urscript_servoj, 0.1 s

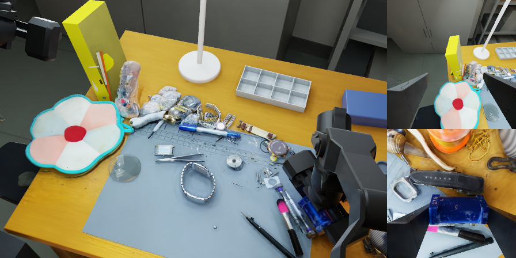R joints 11 107 70 -50 7 54, 339 -263 29, 8 -10 -99, -68 -73 2, 67. L joints 1 69 73 -43 0 0, 351 312 282, 77 0 -64, 1 -100 1, 86. Camera -56 -169 759, 54 23 -81, 39 -92 0
servoj([0.1923, 1.8601, 1.2231, -0.8715, 0.1138, 0.9353]) # right
rq_move(55) # right
servoj([0.0141, 1.2044, 1.2699, -0.7556, 0.0058, -0.0024]) # left
rq_move(0) # left

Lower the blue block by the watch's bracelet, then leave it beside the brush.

servoj([0.2248, 1.8262, 1.2897, -0.9671, 0.1208, 0.9777]) # right
rq_move(176) # right
